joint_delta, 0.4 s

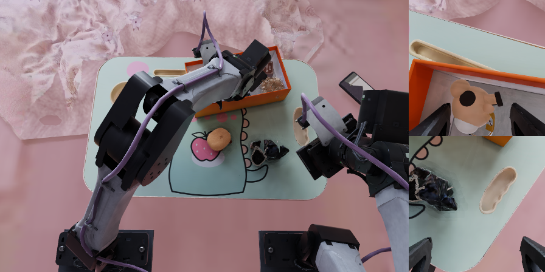R joints -8 56 42 -54 -10 -43, 218 -231 135, 40 11 -91, 57 -81 15, 75. L joints -40 133 95 -44 -41 -56, 424 17 30, 51 43 -75, 40 -89 -23, 50. Camera 48 4 714, 30 0 -95, 1 -100 0

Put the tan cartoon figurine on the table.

R500500500500500500501 L503508507502509501499
